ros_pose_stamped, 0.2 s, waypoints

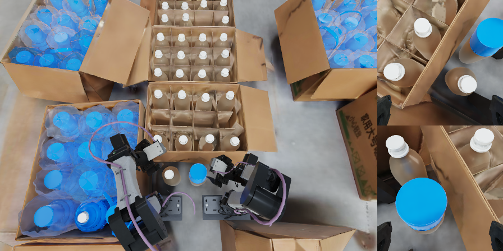R 162 -101 448, 30 67 -68, 92 -40 1, 89. L 208 160 548, 26 -47 -84, -87 -50 1, 89. Camera 57 27 1388, 33 -1 -94, -1 -100 1
right_pose: {position: {x: 0.1622, y: -0.1005, z: 0.4483}, orientation: {x: -0.765, y: -0.505, z: -0.336, w: 0.215}}
right_gripper: {position: 0.0890}
left_pose: {position: {x: 0.2081, y: 0.1595, z: 0.5481}, orientation: {x: 0.832, y: -0.479, z: 0.239, w: 0.144}}
left_gripper: {position: 0.0888}

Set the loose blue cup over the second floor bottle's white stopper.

right_pose: {position: {x: 0.1648, y: -0.1051, z: 0.4516}, orientation: {x: -0.771, y: -0.499, z: -0.332, w: 0.216}}
right_gripper: {position: 0.0896}
left_pose: {position: {x: 0.2086, y: 0.1601, z: 0.5484}, orientation: {x: 0.833, y: -0.479, z: 0.238, w: 0.145}}
left_gripper: {position: 0.0894}
